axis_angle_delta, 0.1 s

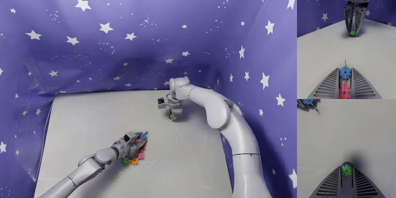R 577 -109 29, 0 0 -100, 99 10 0, 29. L 459 69 21, 52 -56 -64, -73 -68 0, 31. Camera 20 60 1281, 47 -3 -88, -5 -100 0

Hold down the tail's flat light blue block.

right position: 0.0 0.3 0.0; rotation: 0.95 -0.17 0.26 0.2; gripper: 2.7
left position: 0.0 0.0 0.0; rotation: 0.36 0.93 0.03 0.1; gripper: 2.8
